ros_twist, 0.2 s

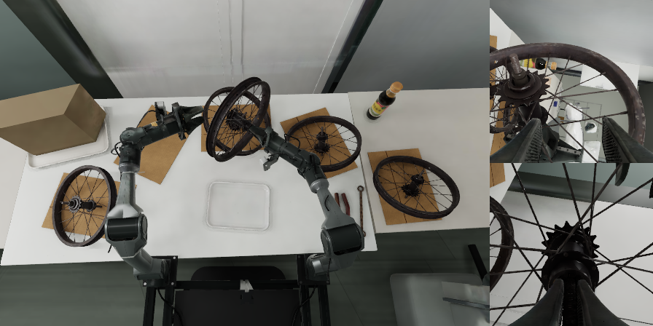R 438 -66 324, 63 77 -11, -1 15 99, 9. L 465 111 390, 45 -88 -13, 16 -6 99, 44. Camera 0 -10 1193, 34 -2 -94, -3 -100 1

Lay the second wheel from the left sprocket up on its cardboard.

right_twist: {linear: {x: 0.023, y: 0.006, z: 0.025}, angular: {x: -0.01, y: -0.03, z: 0.27}}
right_gripper: {position: 0.000}
left_twist: {linear: {x: 0.000, y: 0.000, z: 0.000}, angular: {x: 0.00, y: 0.00, z: 0.00}}
left_gripper: {position: 0.044}
